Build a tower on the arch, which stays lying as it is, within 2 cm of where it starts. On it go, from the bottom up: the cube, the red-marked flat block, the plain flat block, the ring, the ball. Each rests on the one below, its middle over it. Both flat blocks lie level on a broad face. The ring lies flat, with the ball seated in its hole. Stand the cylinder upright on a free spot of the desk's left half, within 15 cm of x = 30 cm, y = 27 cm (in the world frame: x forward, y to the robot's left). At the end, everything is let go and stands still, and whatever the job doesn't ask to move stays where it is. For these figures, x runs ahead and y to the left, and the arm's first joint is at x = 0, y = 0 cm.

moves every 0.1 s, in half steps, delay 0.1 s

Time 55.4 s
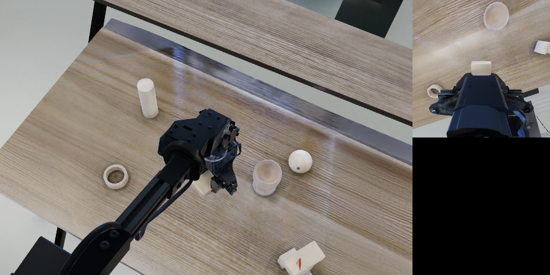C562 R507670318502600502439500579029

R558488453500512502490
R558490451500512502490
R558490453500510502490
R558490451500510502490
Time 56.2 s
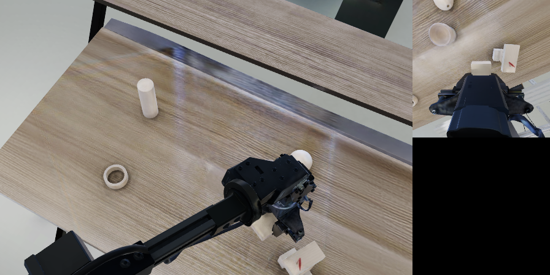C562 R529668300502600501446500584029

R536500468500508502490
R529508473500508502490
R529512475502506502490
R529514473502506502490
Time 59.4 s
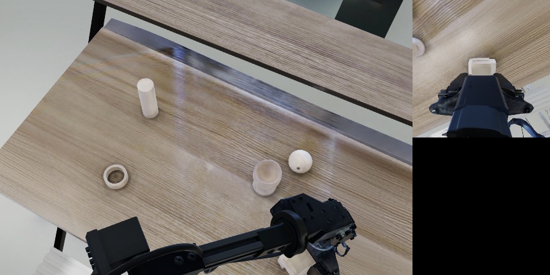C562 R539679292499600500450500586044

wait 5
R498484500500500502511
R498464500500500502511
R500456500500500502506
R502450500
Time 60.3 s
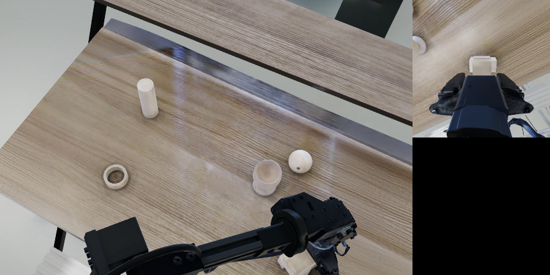C562 R539676292498600500450499586055

R478458512500494498500
R457466523500488498500
R442478531500482498500
R433490536500476500500
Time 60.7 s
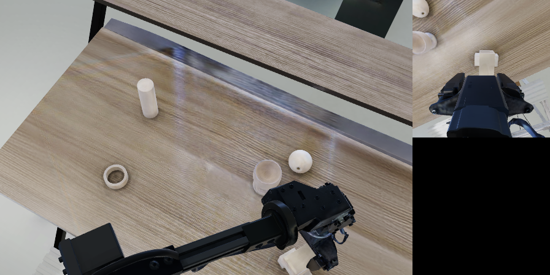C562 R534669295500600501444499583055

R429496536498476500500
R431496538498476500500
R431498538500474500500
R433500538500474498500
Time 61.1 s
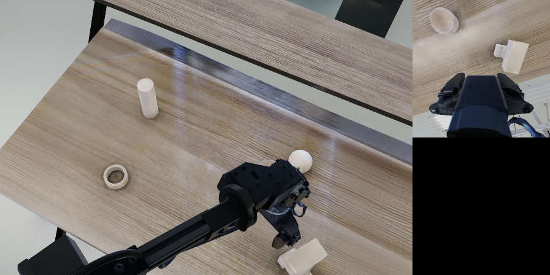C562 R520669302499600500432499573055

R431502536500476498500
R431504536500476498500
R431504536500474498500
R433506538500474498500
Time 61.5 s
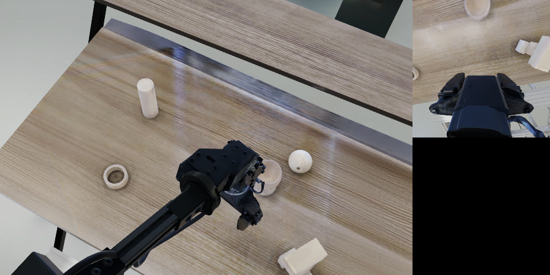C562 R507670309498600499422499563055

R433508538500474498500
R431508536500474498500
R431510534500474498500
R433512534498474498500
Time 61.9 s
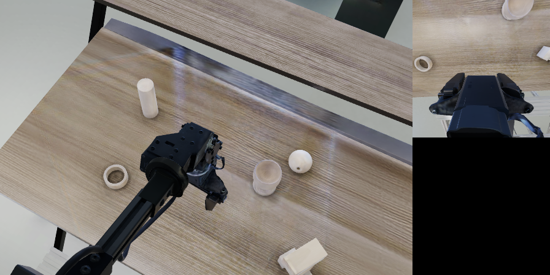C562 R495671316499600500413499550055

R433514534498474498500
R433516534498474498500
R433516534500474498500
R433518536500474498500
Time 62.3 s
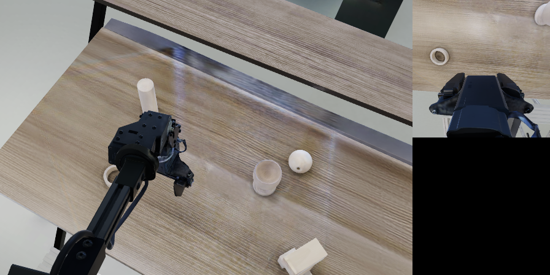C562 R482675322499600499407499536055

R435522535500476498500
R433522534500476498500
R436526533500474498500
R440530533500474498500
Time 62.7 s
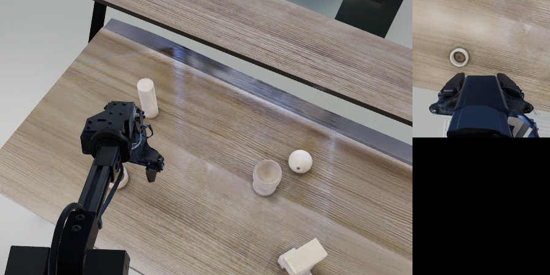C562 R470679328499600500402499522055

R461522520498484498500
R472526513498486498500
R474530515500488498500
R474532513500486498500
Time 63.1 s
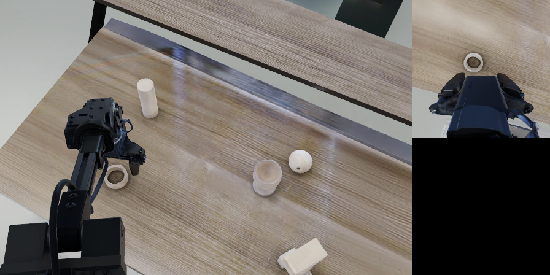C562 R464684332500600499401500513055

R483522508500490498500
R492518503
R498518502
R498518500
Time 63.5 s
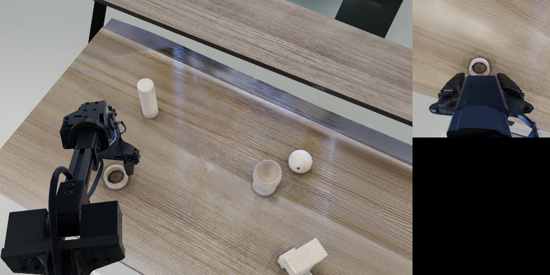C562 R462688333500600500401499511055

R498518498
R498518496
R498518496
R498516496
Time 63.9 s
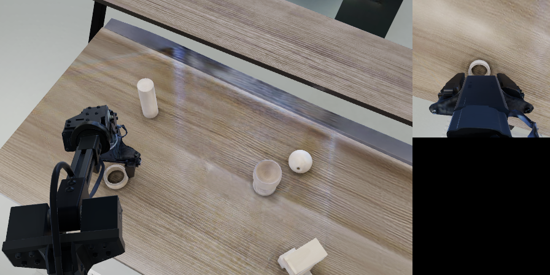C562 R462691333500600501401500511055

R498512498
R498506500
hold
hold
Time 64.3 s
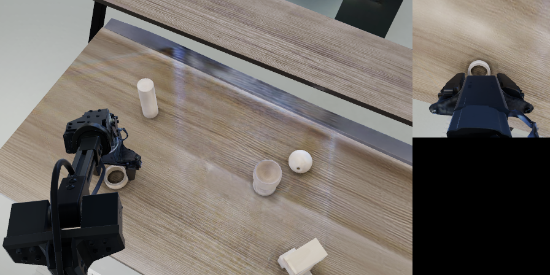C562 R462692333500600500401500511055

hold
hold
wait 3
R500510500
R500518500
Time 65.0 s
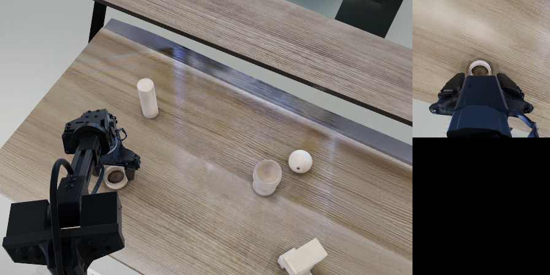C562 R462693333500600501400500510055

R500520498
R502518496498498500500
R502516498
R500516498
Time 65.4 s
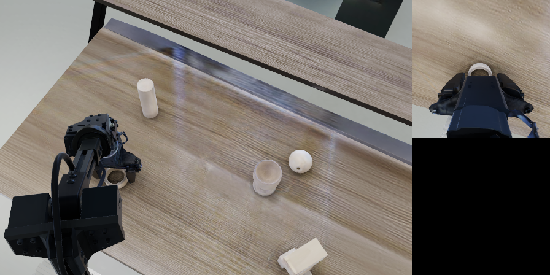C562 R462697333500600500400500510055

R500516498
R502510498
R502504498500498500477
R500500498500498500477
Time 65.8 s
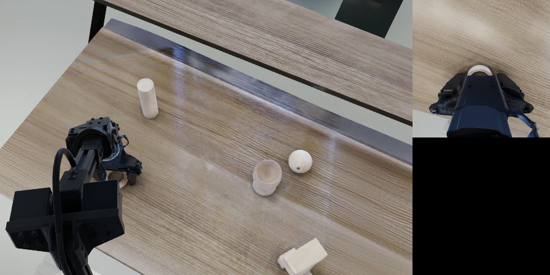C562 R462699333500600501400500509045

R500500498500498500488
R502500498500500500491
R502500498500500500491
R500500498500500500491
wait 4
R499482506
R498464514502500500490
R499454512
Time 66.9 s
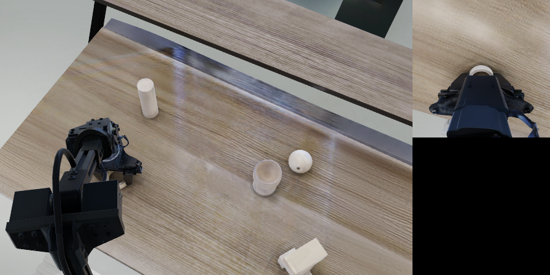C562 R462698333500600500400500509042

R499448508
R519438496502502500490
R536430486504506500490
R549438482504512500490
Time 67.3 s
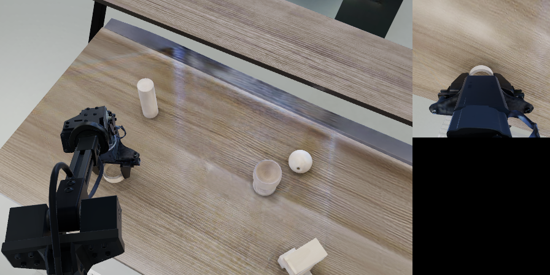C562 R463687332500600501400500508042

R559452477502516500490
R564462471502516500490
R566464470502516500490
R566466470500516500490
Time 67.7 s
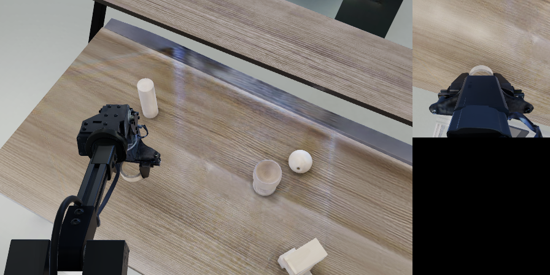C562 R474679327500600503401500515042

R566470468500518500490
R564472467500518502490
R567474466500518502490
R567474466500518500490
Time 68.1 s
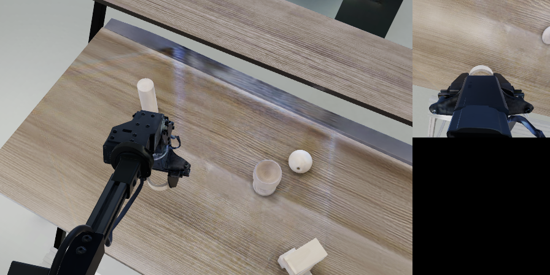C562 R487674321500600503403500523042

R567476464500518500490
R565478463502518502490
R565478463502520502490
R567478464500520502490
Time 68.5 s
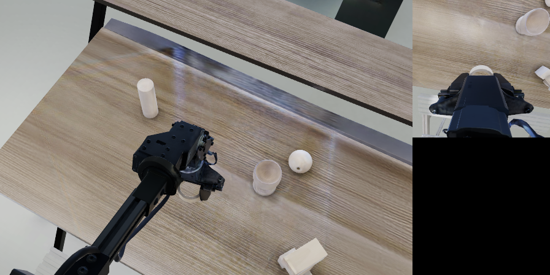C562 R499671314501600502405500531042

R567480464500518500490
R567480464502518500490
R567480464502518502490
R567480464502520500490
